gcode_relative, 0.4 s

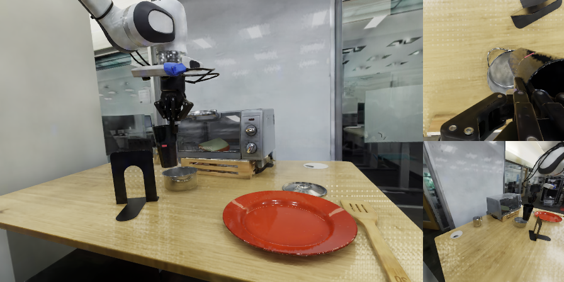R 595 -81 204, 1 10 -100, 0 100 10, 5. Camera 79 -474 246, 88 46 -13, 45 -89 -7

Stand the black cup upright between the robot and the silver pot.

G91 G1 X-16.3 Y-43.6 Z-0.3 A0.0 B0.0 C0.0 S0.0
